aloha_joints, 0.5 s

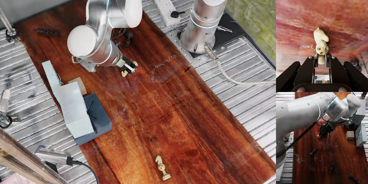R joints -46 -61 64 118 -53 10 35, 343 -18 21, -48 -15 -87, 30 -95 0, 16. Camera 637 550 1007, -23 -39 -89, -88 47 2
[-0.802, -1.069, 1.122, 2.051, -0.918, 0.172, 0.605, 0.16]

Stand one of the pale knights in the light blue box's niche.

[-0.810, -1.000, 1.170, 2.083, -0.940, 0.163, 0.629, 0.06]
